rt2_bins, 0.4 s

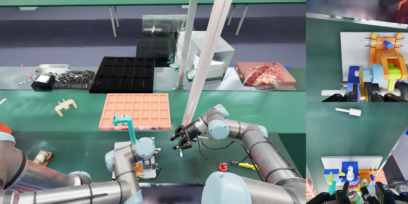R 388 -77 163, -20 69 -70, -97 -21 7, 50. L 338 72 114, 34 6 -94, -15 99 1, 17. Camera -59 10 974, 68 4 -73, 5 -100 0

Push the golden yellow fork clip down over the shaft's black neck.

0 128 128 128 128 128 128 110 132 128 134 120 179 127 207
